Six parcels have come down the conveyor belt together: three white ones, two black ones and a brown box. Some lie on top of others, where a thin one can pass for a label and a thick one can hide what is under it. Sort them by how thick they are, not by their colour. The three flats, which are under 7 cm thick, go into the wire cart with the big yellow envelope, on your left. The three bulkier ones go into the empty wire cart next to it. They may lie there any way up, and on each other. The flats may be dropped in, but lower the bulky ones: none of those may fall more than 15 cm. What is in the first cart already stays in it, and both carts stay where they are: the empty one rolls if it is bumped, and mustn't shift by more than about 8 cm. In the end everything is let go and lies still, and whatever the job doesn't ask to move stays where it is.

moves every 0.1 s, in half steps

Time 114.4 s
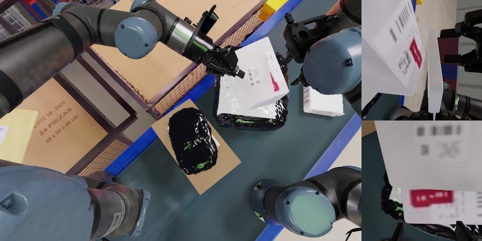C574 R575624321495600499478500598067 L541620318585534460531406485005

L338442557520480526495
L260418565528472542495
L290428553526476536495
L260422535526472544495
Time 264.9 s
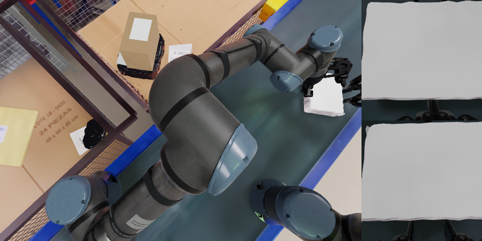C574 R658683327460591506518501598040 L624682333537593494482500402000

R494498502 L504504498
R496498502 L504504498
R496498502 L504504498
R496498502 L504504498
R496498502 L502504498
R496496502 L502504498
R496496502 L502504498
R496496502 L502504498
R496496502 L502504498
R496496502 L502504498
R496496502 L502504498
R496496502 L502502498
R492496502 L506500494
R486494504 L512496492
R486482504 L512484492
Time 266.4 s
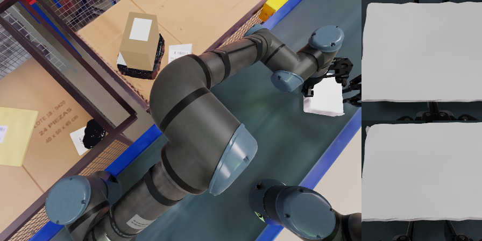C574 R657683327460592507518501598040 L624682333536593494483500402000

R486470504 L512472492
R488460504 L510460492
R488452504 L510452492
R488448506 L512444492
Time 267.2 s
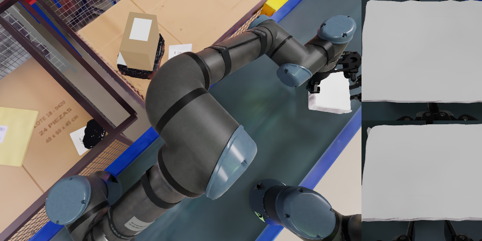C574 R657674327461592506518501598040 L624673333535593494483500401000

R488470504 L510466492
R488480504 L510476492
R488488504 L510482492
R488492504 L510486492
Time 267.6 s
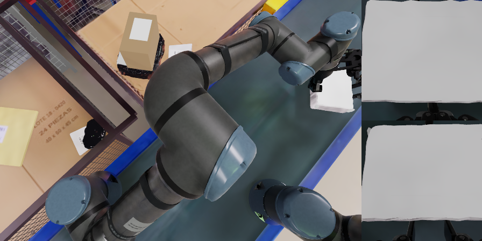C574 R657671327461592506518501598040 L624671333535593494483500401000

R488494506 L510488492
R488494506 L512490492
R488494506 L512490494
R488494506 L512490494
R488494506 L512490492
R488494506 L512490492
R488496504 L510490492
R488496504 L512490492
R488496504 L512492492
R488496506 L512492492
R478496504 L500490490
R466494502502498502500 L488490488500500498500
R456494502 L476490486
R446494502502496502500 L466490486500498498500
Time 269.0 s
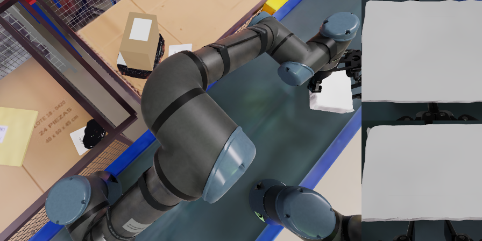C574 R656671326461592506517501598040 L622671332535593494483500401000

R440494502 L460490488
R440494502502496502500 L458490488500496498500
R440494500 L458490488
R440494500500496504500 L458488488
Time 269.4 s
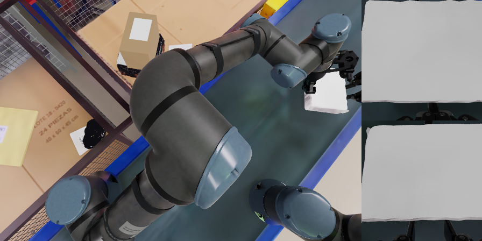C574 R650671326461592506516500599040 L617670331535593494485500401000

R450494502 L468490490
R450494502 L468490490500498498500
R450494500500496504500 L468490490
R446494500 L464490488500496498500
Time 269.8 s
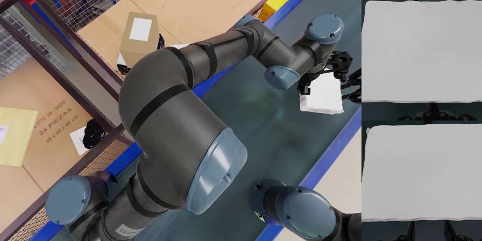C574 R646671325460592505515501599040 L612670330535593495486500401000

R444494500502496504500 L462490488
R442494500 L458490488
R440494500502496502500 L458490488500496498500
R440494498502496502500 L458490488
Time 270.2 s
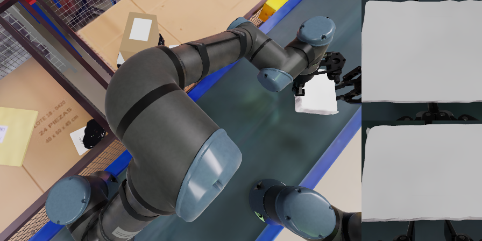C574 R640670325460591505513501599040 L607670329535594495488499401000

R440494498500494502500 L456490488
R450494500 L468490490
R450494500 L468490490500498498500
R450496500 L466490492
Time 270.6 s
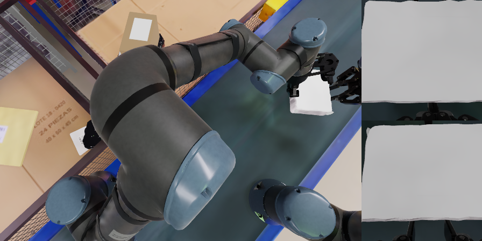C574 R635670324460591504511501599040 L601669328535594495489499401000

R446496498502496504500 L464490490500496498500
R444496498 L460490490
R442494498 L458488490
R440494498500496504500 L458488490502496498500
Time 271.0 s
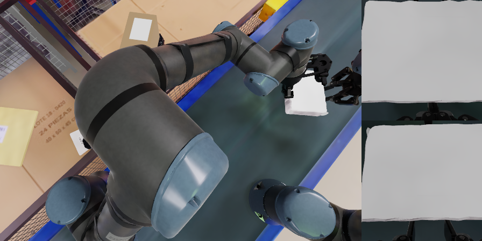C574 R630670324459591504510501599040 L596669327535594496490499400000

R440494498 L458488490
R440494498500496504500 L458490490502496500500
R450494498 L468490490
R450494498 L468490490
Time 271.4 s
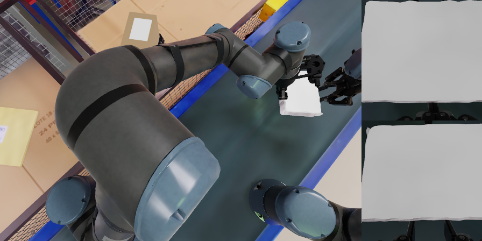C574 R624670323459591503509501600040 L590669326534594497492500400000

R450494498502496502500 L466490490
R446494498 L464490490500496498500
R442494498500496502500 L460490490
R440494498 L458490490
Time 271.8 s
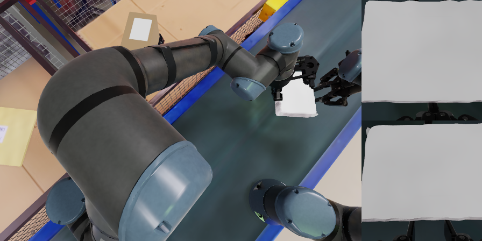C574 R619669323459591502507501600040 L586668325534594497493499400000

R440494498500496504500 L458490490
R440494496500496504500 L458490490500496498500
R440496496500496504500 L458490490
R450496498 L468492492
